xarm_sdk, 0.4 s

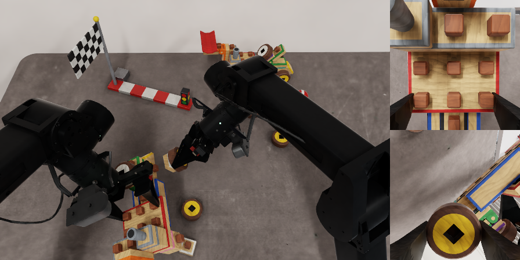R 336 12 168, -30 70 -65, -78 22 59, 51. L 230 94 168, -23 -51 -83, -12 86 -49, 77. Camera 19 -5 714, 58 -3 -81, -4 -100 0
right.set_servo_cartesian([336.4, 12.5, 168.1, 138.0, 28.6, -128.9])
right.set_gripper_position(495)
left.set_servo_cartesian([229.5, 93.9, 167.7, -149.2, -15.1, 179.4])
left.set_gripper_position(749)

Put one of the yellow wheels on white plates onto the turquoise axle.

right.set_servo_cartesian([333.9, 23.4, 166.5, 135.6, 27.7, -131.6])
right.set_gripper_position(377)
left.set_servo_cartesian([229.6, 93.8, 167.8, -149.2, -15.2, 179.3])
left.set_gripper_position(621)
